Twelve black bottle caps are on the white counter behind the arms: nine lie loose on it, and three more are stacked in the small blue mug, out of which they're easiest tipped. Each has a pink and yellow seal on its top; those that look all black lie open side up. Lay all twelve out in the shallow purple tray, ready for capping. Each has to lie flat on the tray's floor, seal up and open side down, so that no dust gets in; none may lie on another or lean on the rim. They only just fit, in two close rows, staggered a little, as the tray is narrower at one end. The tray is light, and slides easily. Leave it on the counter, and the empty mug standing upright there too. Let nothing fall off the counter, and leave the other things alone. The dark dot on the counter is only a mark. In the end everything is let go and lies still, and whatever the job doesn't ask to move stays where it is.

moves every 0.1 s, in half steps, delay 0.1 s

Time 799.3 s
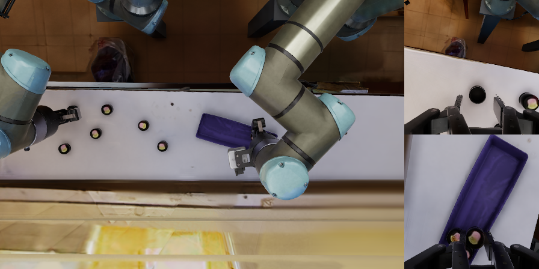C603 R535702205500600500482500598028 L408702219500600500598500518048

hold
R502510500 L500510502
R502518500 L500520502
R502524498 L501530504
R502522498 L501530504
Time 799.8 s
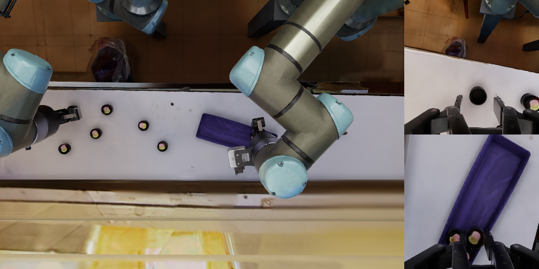C603 R535705205500600501482499598028 L408705219500600500598500518048

R508516500 L501530506
R512510500 L501528506
R510502500 L501518504500498500460
R504500499 L500510502500498500460
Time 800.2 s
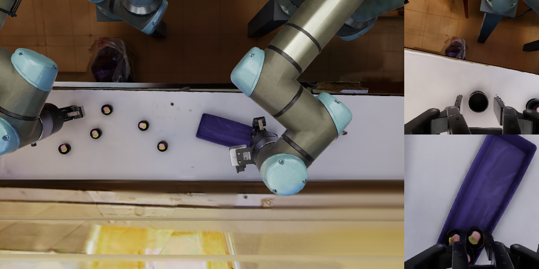C603 R537707205500600501482499598028 L408710220500600500598500518047

R502498500498500500514 L500502500500500500460
R502498500498500500509 L500502502500500500468
R500498500500500500511 L502502502500500500471
R500498500 L502502502500500500471
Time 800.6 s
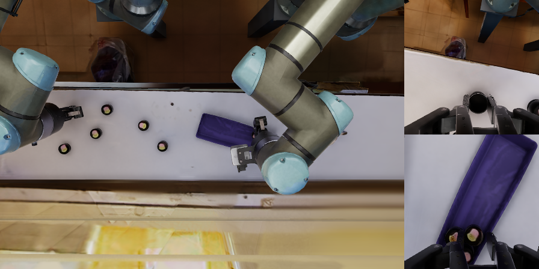C603 R537707205500600500482500598036 L408710220500600500598500518029

R500486500500500500511 L502490500500500500471
R500474500498500500509 L502478500
R474460499496500518508 L520462494501502484490
R449456500497502534500 L537458489504504468490
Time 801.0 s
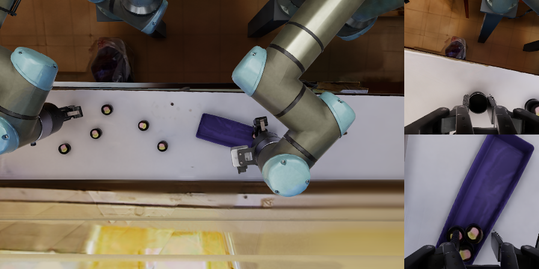C603 R536704205498600500482500598048 L409707220502600500598498518029

R431454500497504546500 L548452483505504456490
R431456500495504544500 L548452483505502456490
R431458500495504544500 L548452483503504456490
R431458500495504544500 L550454484503504456490
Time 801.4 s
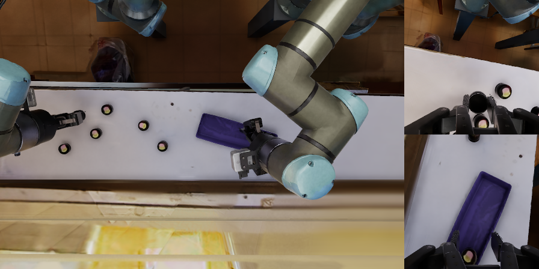C603 R523695204470595497484498599048 L418698217530595503594470516029

R433456501497504544500 L550452484503504456490
R433456501495504544500 L548452483505504456490
R433456501495504544500 L548452483505504456490
R431456500495504544500 L548452483505504456490
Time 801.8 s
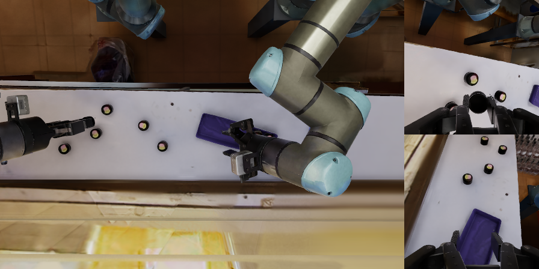C603 R510688204444583496488497599048 L427690214555583504582444512029

R433456501497504544500 L548450483503504456490
R433456501497504544500 L546450483503504456490
R433458501497504544500 L546452483503504456490
R431456500495504544500 L548452483505504456490
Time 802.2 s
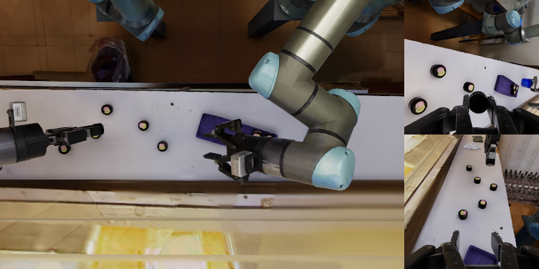C603 R498679204423564496492497600048 L436681211577564504564423509029

R431458498495504544500 L548452483505504456490
R433458501497504544500 L548450483505504456490
R433458501497504544500 L546450483503504456490
R433458501497504544500 L546450483503504456490
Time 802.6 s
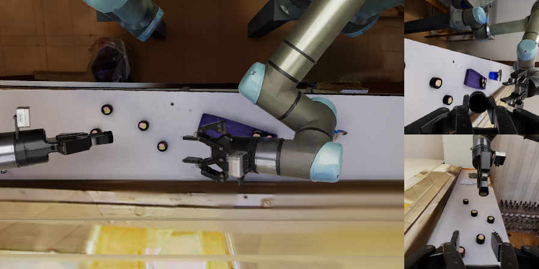C603 R485671204408539496495497600048 L445672209592540504540408504029

R431458500497504544500 L546452483503504456490
R433458501497504544500 L548452483505504456490
R432458503497504544500 L548450483505504456490
R433456501495504544500 L546450483505504456490
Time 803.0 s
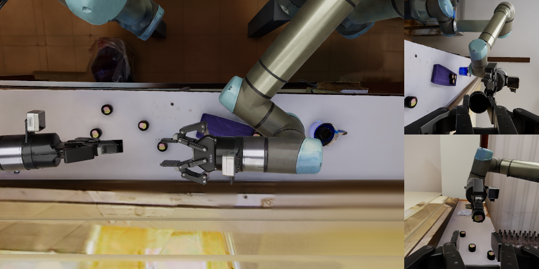C603 R473663204401511498498499600048 L454663206599512502512401501028

R455474501499502526500 L529468489502502472490
R480488498500502510500 L511488494500500488490
hold
hold
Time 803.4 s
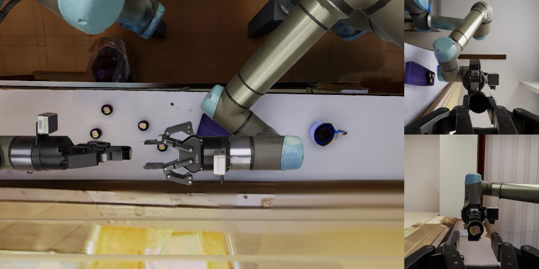C603 R467659204400500499499500600048 L458659204600500501500400500028

hold
hold
R492502500 L510500500
R482502500 L518500502
R475500503 L526500501
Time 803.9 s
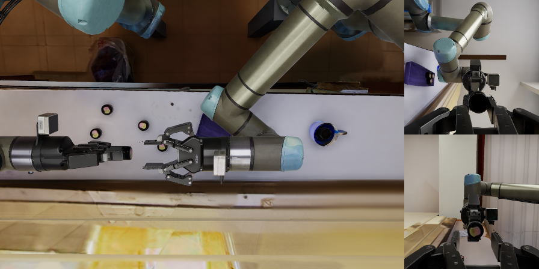C603 R466659204400500499499500600048 L459659204600500501500400500028

R473498503 L526500501
R483498503500500500460 L516500499
R492500500500500500460 L506500499
R500500500500500500460
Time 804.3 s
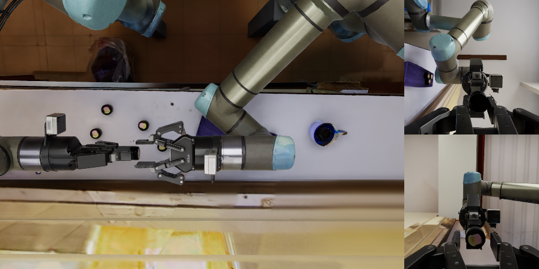C603 R463659205400500499499500600030 L462659204600500501500400500028

R500500500500500500470
R500500500500500500472
R500500500500500500472
R500500500500500500472 L500500500500500500519
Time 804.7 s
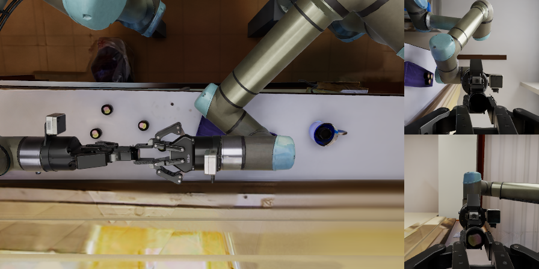C603 R463659205400500499499500600028 L462659204600500501500400500028

L502500500500500500519
R504500501 L498500502500500500519
R508500500 L494500501500500500515
R518500500 L482500500
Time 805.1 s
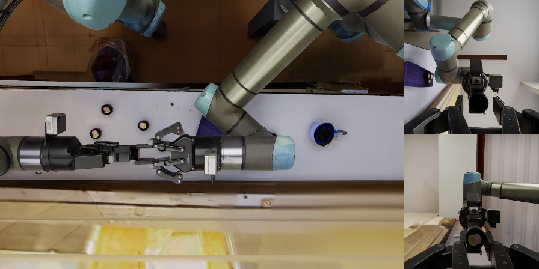C603 R463660205400500499499499600028 L462659204600500501500400500047

R528498502 L471500500
R534498503500498488490 L465500499499500514500
R534500503501498474490 L467502500496498528500
R530500502502496462490 L471502500496496540500
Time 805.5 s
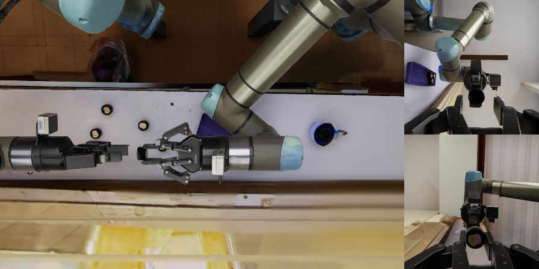C603 R468660205400507498498499600028 L457659204600507502507400501048

R528500502502496458490 L473502501495496544500
R526498501503496456490 L476502499497496546500
R524498503503496454490 L478502500495496546500
R522500502503496456490 L480502500495496544500
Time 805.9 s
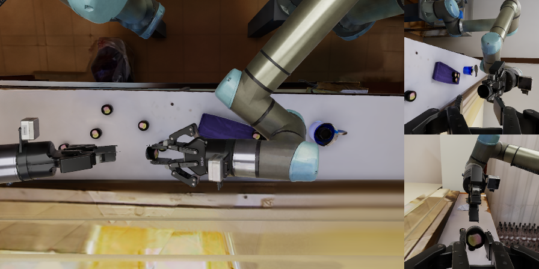C603 R473661204406535497495497600028 L452660204594535504535406504048

R520498502503496456490 L481502502495496546500
R522492502505496456490 L477496502497496546500
R526486503505496454490 L475490501497496546500
R528484502505496456490 L474486499495496546500
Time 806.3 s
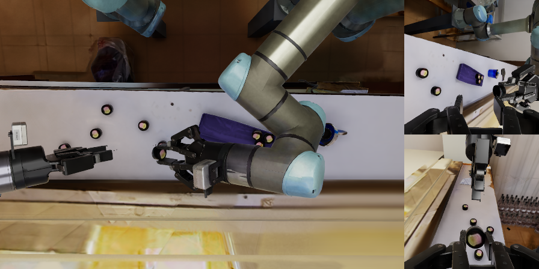C603 R477661205418558496492496600028 L448660204582558505557418507048

R528484502503498456490 L474486499495496546500
R527486499503498456490 L473486501495496546500
R526484501503496454490 L471486500495496546500
R516490501504498472490 L482492500496498528500
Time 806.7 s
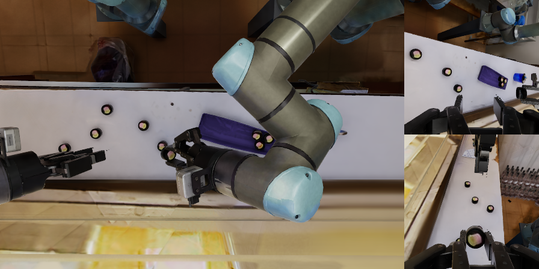C603 R482658205438579496489497599028 L443658204562579505578438511048

R506496501502498488490 L494494499498500512500
hold
hold
hold
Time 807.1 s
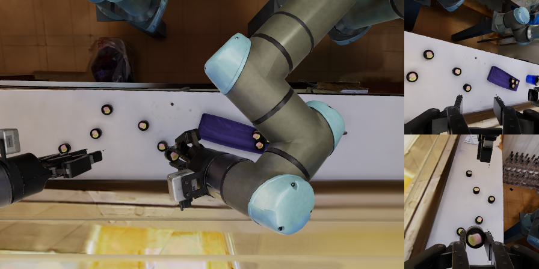C603 R483657205446584496487496599028 L442657204554584504583446512048

hold
R522530492500498490490
R583608472500494467490
R665692460503490437490
R727732467506490420490
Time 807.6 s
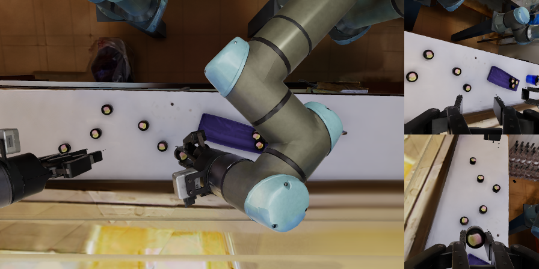C603 R496674201462592495484498599028 L442657204554584504583446512048

R658648485507496444490
R647616499508500453490
R607574505507500467490
R589564506504500472490
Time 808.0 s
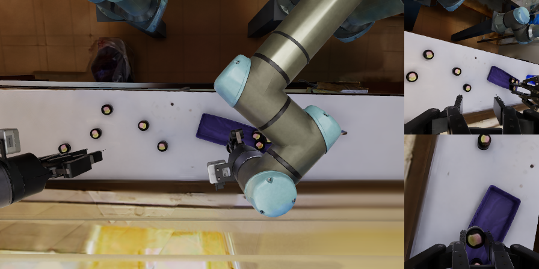C603 R523698199492600499482500598028 L442657204554584504583446512048

R522512502501500494490
hold
hold
hold
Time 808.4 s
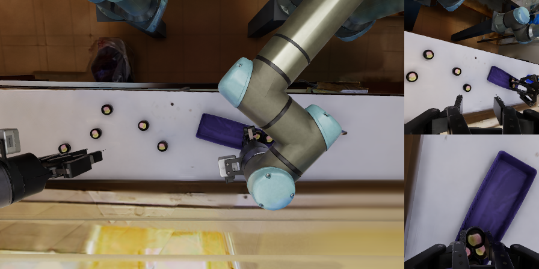C603 R529703200499600500482500598028 L442657204554584504583446512048

hold
L502508498502498502500
L509530494504496511500
L523564486508492522500
L537594479510490531500
L550614473509490538500
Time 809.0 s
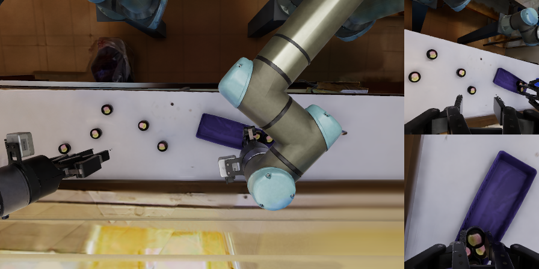C603 R529702200499600500482500598028 L445666202544589509588455514048

L561624470503492544500
L574626468497494546500
L579620471491496543500
L580608477488498540500
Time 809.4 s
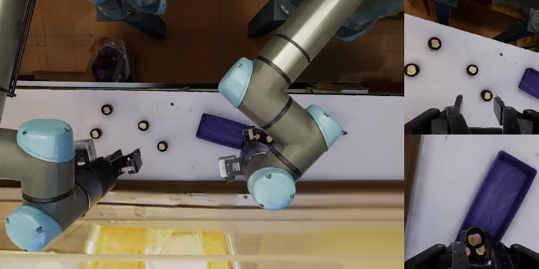C603 R529702200499600500482500598028 L458688196518598509597481518048

L575592485485500534500
L563568490487502526500
L540544496491502514500
L517518497495500505500
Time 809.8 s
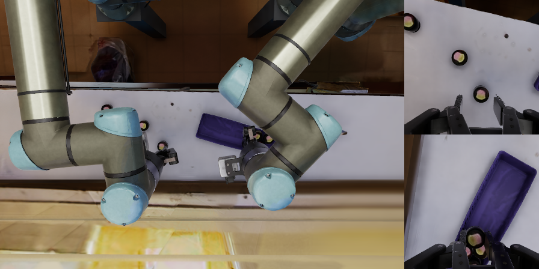C603 R529702200499600500482500598028 L470702194500600501598500518048

L502506498
hold
hold
hold
